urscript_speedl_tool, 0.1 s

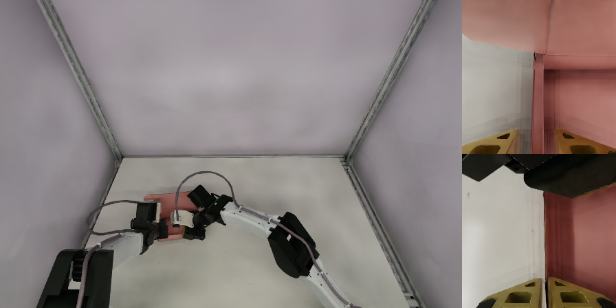R -167 821 395, -65 75 -9, -11 2 99, 1. L -272 826 426, -7 81 58, 99 0 12, 20. Camera 861, 0 71 70, 100 -1 0

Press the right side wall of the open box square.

speedl(in_tool([0.000, 0.000, 0.000, 0.00, 0.00, 0.00]), a=5) # right
rq_move(255) # right
speedl(in_tool([0.022, -0.003, -0.065, 0.01, -0.03, 0.00]), a=5) # left
rq_move(200) # left
